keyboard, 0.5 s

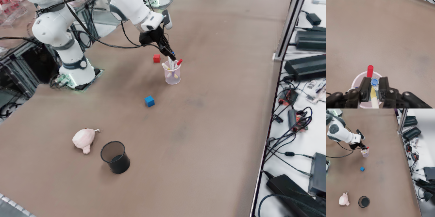R -21 586 860, 47 88 5, 9 0 -100, 12. Camera 751, -8 74 67, 99 11 0

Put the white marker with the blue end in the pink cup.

> a1 f13 x12
